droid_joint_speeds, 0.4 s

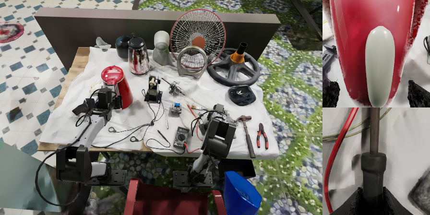R joints -22 97 51 -38 -6 -43, 277 -325 15, 14 6 -99, 35 -94 0, 22. L joints -5 74 50 -12 -8 -5, 390 221 188, 80 6 -59, 8 -100 0, 72. Camera -183 -42 996, 54 -1 -84, 1 -100 2

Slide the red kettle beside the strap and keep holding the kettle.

[-0.22, 0.07, 0.59, -0.54, -0.02, -0.22, 1.00, 0.00, 0.00, -0.01, 0.02, 0.01, 0.01, 1.00]
